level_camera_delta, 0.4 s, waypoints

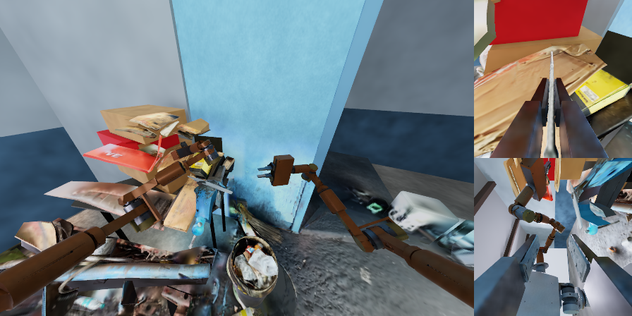R 114 377 525, -99 0 -17, -1 100 0, 30. L -310 349 674, -64 47 61, 69 0 73, 4. Base. Camera 739, 0 49 87, 100 0 0

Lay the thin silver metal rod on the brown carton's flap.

R500500500500500500501 L498500502500500500497 B500500500
